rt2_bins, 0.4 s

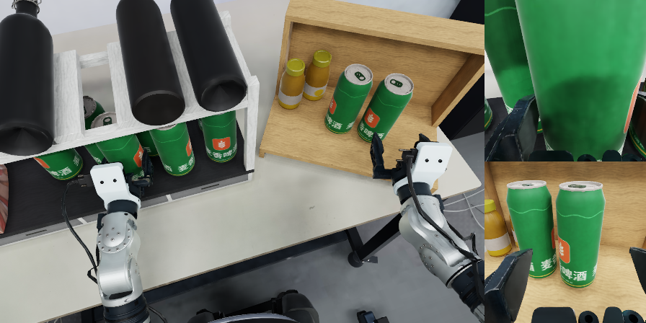R 357 -331 171, 98 -19 -6, -20 -98 -2, 80. L 420 173 137, 100 -2 -9, -2 -100 2, 65. Camera 64 9 681, 49 -8 -87, -16 -99 0

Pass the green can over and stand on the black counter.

0 129 126 127 127 128 125 20 130 128 128 128 127 128 100
